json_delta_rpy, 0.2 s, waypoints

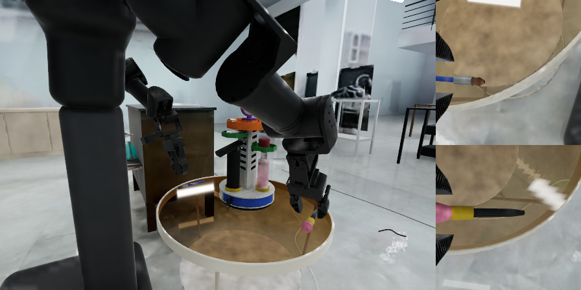R 494 -301 64, 45 23 -86, 47 -88 1, 44. L 264 165 73, 20 -20 -96, -27 93 -25, 35. Camera -2 -698 377, 44 87 -21, 89 -45 1

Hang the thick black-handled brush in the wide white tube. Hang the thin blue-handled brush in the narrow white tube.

{"right": {"position": {"x": -0.1, "y": 0.1, "z": 0.0}, "grip": 0.47}, "left": {"position": {"x": -5.2, "y": 1.4, "z": -5.2}, "rotation": {"roll": 0.5, "pitch": -0.1, "yaw": -0.5}}}
